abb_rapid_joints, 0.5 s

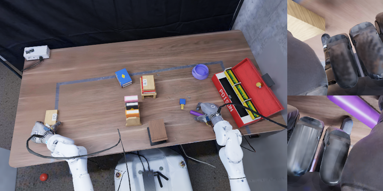R joints -83 -7 8 -123 -75 -8 39, 441 -287 11, 9 15 -98, -85 53 0, 42, tips -56 -139 240, -52 -192 241, -25 -147 137, -3 -149 134, 15 -155 126. L joints 61 6 -12 -99 65 49 -16, 517 519 15, 31 -3 -95, 11 99 1, 81, tips -84 120 227, -86 217 227, -35 153 129, -16 156 127, 5 164 120. Camera 117 77 1038, 43 -8 -90, -18 -98 0
T_ROB_R: MoveAbsJ [-82.6,-7.0,7.6,-122.7,-75.4,-7.8,38.9], vmax, fine, tool0;
T_ROB_R: g_MoveTo 42.1;
T_ROB_R: Set_thumb [-55.6,-139.2,240.0];
T_ROB_R: Set_index [-51.9,-191.8,240.6];
T_ROB_R: Set_middle [-24.5,-146.6,136.7];
T_ROB_R: Set_ring [-3.3,-148.8,133.8];
T_ROB_R: Set_little [14.9,-154.9,126.1];
T_ROB_L: MoveAbsJ [61.1,6.1,-11.8,-99.3,64.8,48.6,-15.7], vmax, fine, tool0;
T_ROB_L: g_MoveTo 81.5;
T_ROB_L: Set_thumb [-83.9,120.0,227.4];
T_ROB_L: Set_index [-86.4,217.2,226.5];
T_ROB_L: Set_middle [-34.6,152.9,128.6];
T_ROB_L: Set_ring [-15.7,155.6,126.9];
T_ROB_L: Set_little [5.1,163.9,119.7];

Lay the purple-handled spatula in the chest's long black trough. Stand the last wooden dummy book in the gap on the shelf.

T_ROB_R: MoveAbsJ [-82.7,-6.3,6.9,-122.8,-76.6,-8.5,38.2], vmax, fine, tool0;
T_ROB_R: g_MoveTo 0.0;
T_ROB_R: Set_thumb [-48.7,-152.4,236.4];
T_ROB_R: Set_index [-46.0,-176.6,236.9];
T_ROB_L: MoveAbsJ [60.6,5.8,-11.9,-98.9,64.7,49.0,-15.8], vmax, fine, tool0;
T_ROB_L: g_MoveTo 40.7;
T_ROB_L: Set_thumb [-78.8,132.7,228.8];
T_ROB_L: Set_index [-81.1,206.1,228.5];
